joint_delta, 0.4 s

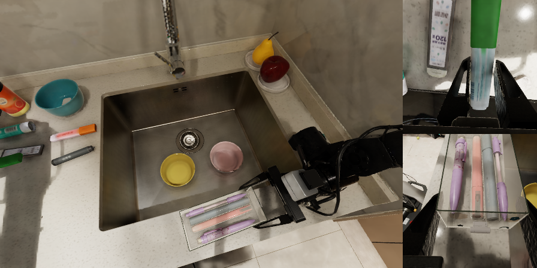R joints 19 115 -67 16 61 -93, 286 -72 28, -29 89 -35, 95 31 0, 70. L joints 38 113 -106 62 -32 107, 364 494 62, 8 -24 -97, -95 -32 0, 21. Camera 228 33 429, 50 0 -87, 0 -100 0

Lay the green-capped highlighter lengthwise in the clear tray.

R500500500500500500493 L396355681418541391493
